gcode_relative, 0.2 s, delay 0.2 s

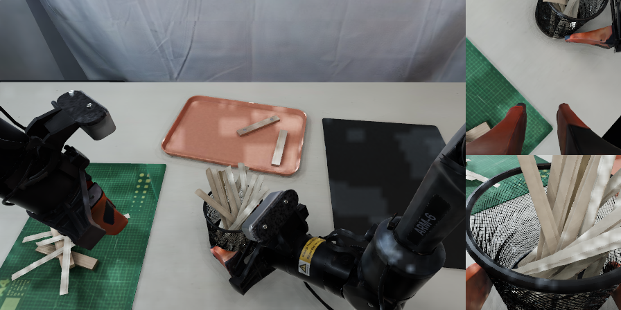R 253 -17 36, 57 69 -45, 77 -64 -1, 87. L 195 137 169, 17 -38 -91, -73 -67 15, 21. Camera -12 -14 483, 70 1 -72, 0 -100 -1

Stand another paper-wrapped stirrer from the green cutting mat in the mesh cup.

T1 G91 G1 X0.0 Y0.0 Z0.0 A0.0 B0.0 C0.0 S78.1
T2 G91 G1 X-7.7 Y15.5 Z0.3 A9.8 B-7.1 C-16.3 S21.5
